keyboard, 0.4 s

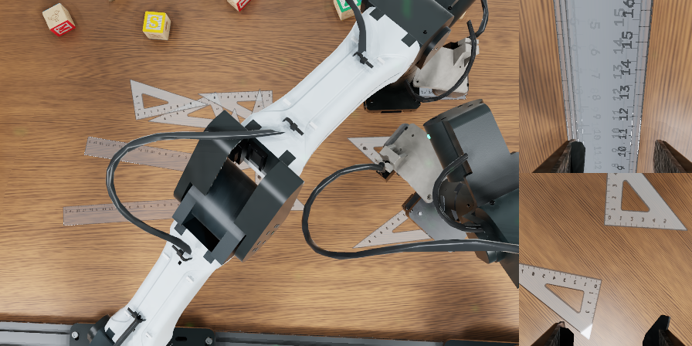R 126 747 75, -18 97 19, 67 -2 74, 46. L 83 825 224, 0 100 -2, 1 -2 -100, 40. Camera 851, -11 99 13, 99 11 0

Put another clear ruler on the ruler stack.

L> a17 r32 s2 z8
